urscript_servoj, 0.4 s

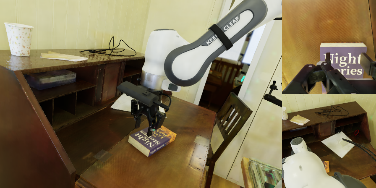R joints 6 7 -1 -135 -1 143 116, 507 48 73, -1 0 -100, 95 -33 -1, 57. Camera 349 596 410, 31 -89 -34, -90 -39 19
servoj([0.1111, 0.1217, -0.0166, -2.3544, -0.0127, 2.4942, 2.0205])
rq_move(90)

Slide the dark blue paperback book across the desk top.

servoj([0.1302, 0.2533, -0.0108, -2.2922, -0.0081, 2.5681, 2.0221])
